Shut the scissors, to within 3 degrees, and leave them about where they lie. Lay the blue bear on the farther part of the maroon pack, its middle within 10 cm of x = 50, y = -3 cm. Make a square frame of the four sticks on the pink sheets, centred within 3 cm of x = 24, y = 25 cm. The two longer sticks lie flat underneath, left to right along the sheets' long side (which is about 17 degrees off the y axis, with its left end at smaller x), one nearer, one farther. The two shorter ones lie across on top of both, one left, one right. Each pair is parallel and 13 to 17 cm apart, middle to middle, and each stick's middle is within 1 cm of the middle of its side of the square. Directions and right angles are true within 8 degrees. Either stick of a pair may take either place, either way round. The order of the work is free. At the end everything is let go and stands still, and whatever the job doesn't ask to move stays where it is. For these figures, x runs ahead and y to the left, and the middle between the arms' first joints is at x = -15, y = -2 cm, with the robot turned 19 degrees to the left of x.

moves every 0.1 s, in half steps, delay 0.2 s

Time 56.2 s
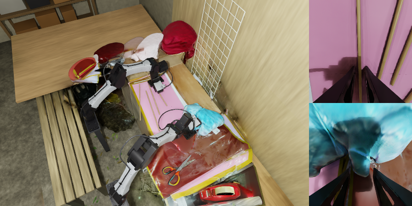C557 R555783387558573536553500415048 L500793471515597484411507455025

R498516500497518503500
R486544493491508508500
R484552491490504510500
R484552491490502510500
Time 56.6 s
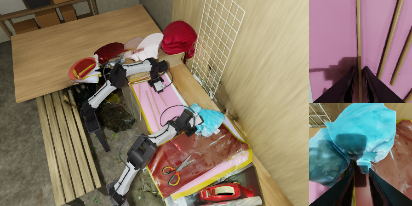C557 R558776388565569533543502410034 L500793471515597484411507455025

R484552491490502510500
R484550493490500510500
R485546495490500508500
R489536496493498508500
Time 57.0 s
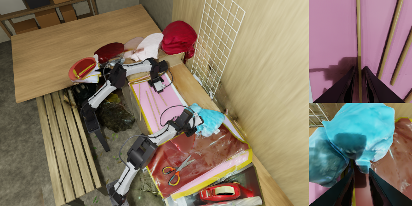C557 R558777388564570531542502409034 L500793471515597484411507455025

R493520497
hold
R502496502
R502494502
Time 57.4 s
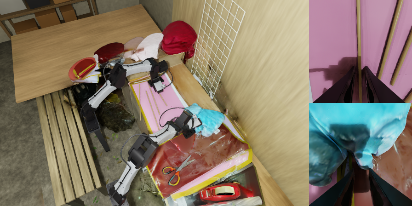C557 R556783387561574528542500409034 L500793471515597484411507455025

R502494502
R502494502
R501494504
R501494504
R501494504
R502494502
R502494502
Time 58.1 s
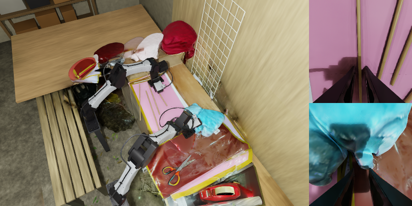C557 R555783387561574528542500409034 L500793471515597484411507455025

R502494502
R493484497500500498528 L503480503502500498539
R486472493500500498528 L505460503503500493539
R473452477500500498515 L512422497503494485521
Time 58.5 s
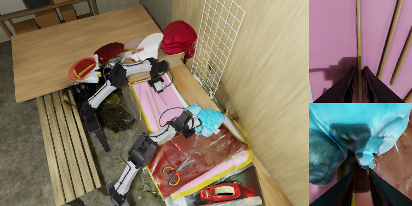C557 R555783387561574529542500409034 L500793471515597484411507455025

R460426464500500498500 L523384493503486475500
R443408434499498504500 L564370472488456455500
R432406410496496509500 L603356454476426436500
R422440376490492521500 L642356435462404418500
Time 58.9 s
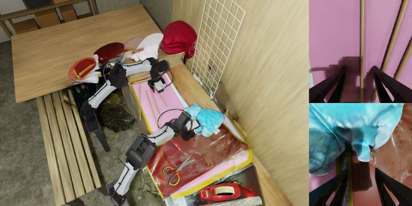C557 R551782383559576527542499409061 L501792472518597486413509451063

R419476350484490528500 L669360429454394410500
R419504333479488535500 L686364434450388402500
R415516334475484538500 L690364443448384399500
R411514341478480540500 L695370456451386394500
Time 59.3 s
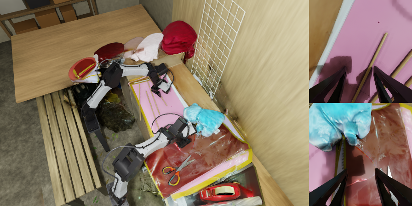C557 R541772364553581526544501410061 L512790461543589487446514417063

R407512344478478540500 L695380466456388391500
R410510356479478537500 L684390491471402394500
R411510370481476535500 L662416510481414400500
R424510402484478530500 L620426527489434419500
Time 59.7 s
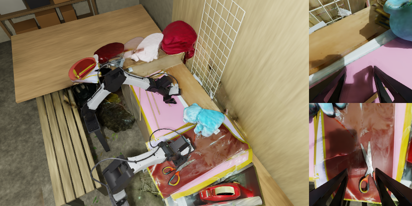C557 R532773341539590520547500412061 L533789450570571501494508400063

R433508426489480525500 L591426532494450436500
R451504461494484518500 L549430530495468456500
R463500481497488513500 L527436523496480470500
R474496493498492509500 L515442513496490480500
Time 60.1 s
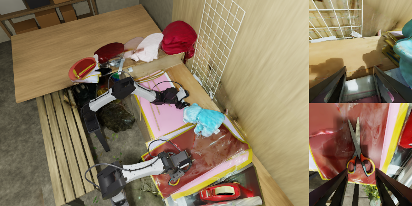C557 R523775322525596514552499415061 L554789448587541526530498405063

R478496494499494506500 L512446510497494486500
R480494494499496506500 L512448508497498488500
R482494494499496506500 L513448505499498488500
R485494495 L513450505499498488500
